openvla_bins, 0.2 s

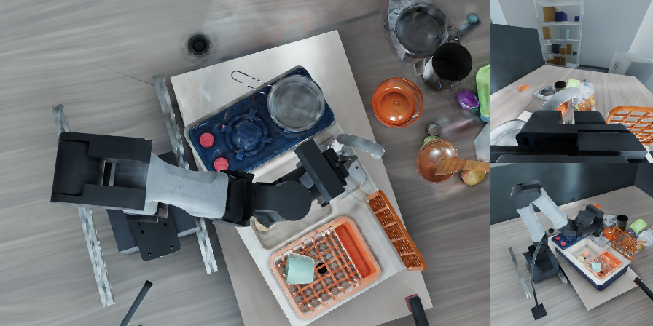R 172 -4 1355, 83 -47 31, 52 84 -13, 0. Camera 1525, 0 -14 -99

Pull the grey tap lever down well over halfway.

128 128 127 127 130 128 0
